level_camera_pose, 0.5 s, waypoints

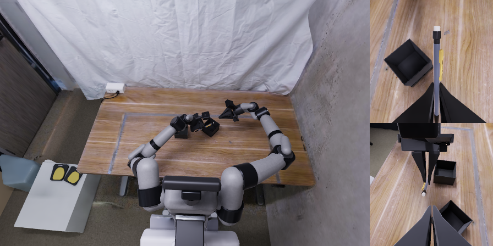R 199 952 637, -85 53 -10, -11 0 99, 2. L 101 1025 614, 66 75 7, 8 2 -100, 6. Camera 1196, -1 85 53, 100 1 0
R550738409415553490489500599002 L525756404566575507508502400006

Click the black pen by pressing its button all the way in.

R549739409416553490488500599003 L529756406571570509511501401001
